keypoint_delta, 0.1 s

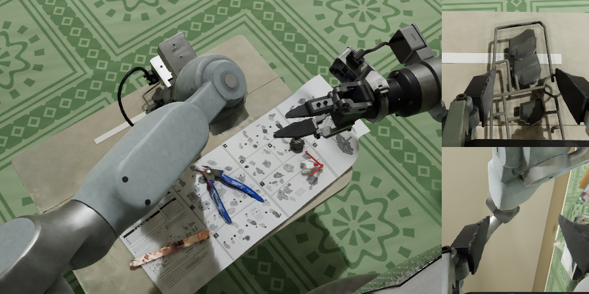R 87 685 383, -93 -9 -34, -14 98 10, 66. L -97 928 560, -28 86 42, 83 0 55, 58. Camera 950, 0 89 45, 100 0 0

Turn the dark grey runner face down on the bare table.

R497502499500507499502498499 L499507499466501477534501522
